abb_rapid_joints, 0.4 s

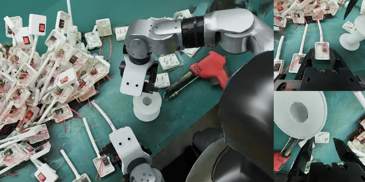R joints -80 -24 76 29 3 10 73, 287 -8 30, -13 16 -98, 78 63 0, 54. L joints 0 59 -48 -45 -58 15 57, 204 113 27, 76 -10 -65, -14 -99 0, 35. Camera 63 165 770, 27 -20 -94, -62 -78 -1
T_ROB_R: MoveAbsJ [-80.1,-24.2,75.9,28.8,2.8,10.4,72.8], vmax, fine, tool0;
T_ROB_R: g_MoveTo 54.3;
T_ROB_L: MoveAbsJ [-0.2,58.7,-47.7,-44.6,-58.4,15.0,56.5], vmax, fine, tool0;
T_ROB_L: g_MoveTo 35.1;

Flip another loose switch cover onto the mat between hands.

T_ROB_R: MoveAbsJ [-78.6,-22.9,76.8,31.2,2.6,8.6,71.2], vmax, fine, tool0;
T_ROB_R: g_MoveTo 54.5;
T_ROB_L: MoveAbsJ [0.3,57.8,-48.5,-42.1,-56.2,13.8,55.0], vmax, fine, tool0;
T_ROB_L: g_MoveTo 28.6;
